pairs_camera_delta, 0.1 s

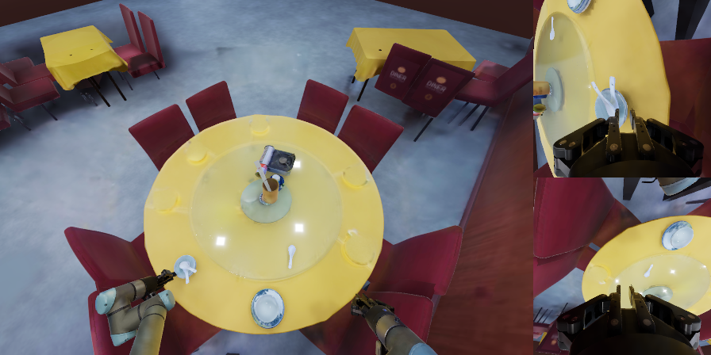R 328 419 704, 2 10 99, -100 -4 2, 19. L -482 505 1034, 38 14 91, -58 80 12, 24. Camera 1224, 0 -55 -83

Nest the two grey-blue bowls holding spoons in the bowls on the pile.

R: grip=+1 | L: position x=-6 y=+2 z=+1 rotation rx=+0.2 ry=-0.7 rz=-0.8 grip=+1
